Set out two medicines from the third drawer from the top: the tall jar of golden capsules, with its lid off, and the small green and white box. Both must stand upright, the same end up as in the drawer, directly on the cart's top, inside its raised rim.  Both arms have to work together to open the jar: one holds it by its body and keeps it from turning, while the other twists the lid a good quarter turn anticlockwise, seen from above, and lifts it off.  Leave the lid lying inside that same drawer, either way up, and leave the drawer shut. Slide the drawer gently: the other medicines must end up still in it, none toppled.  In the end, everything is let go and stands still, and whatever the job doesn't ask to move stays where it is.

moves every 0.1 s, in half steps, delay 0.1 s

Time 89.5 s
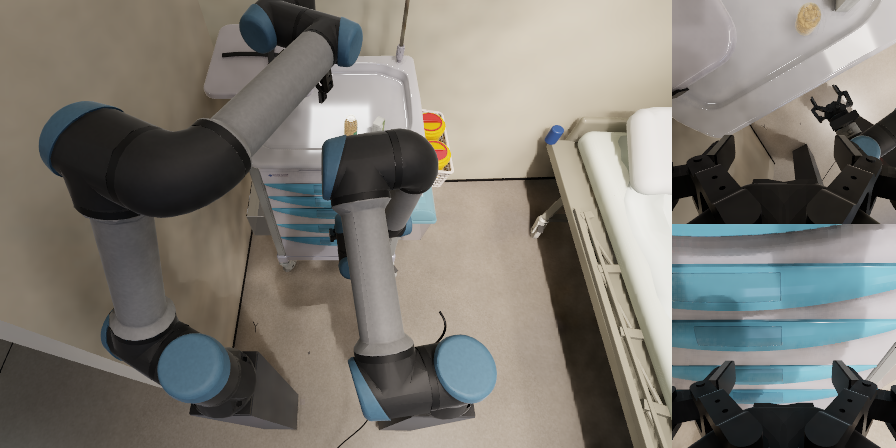C560 R507797422500557582600500499085 L479670445501600499586499449085

done
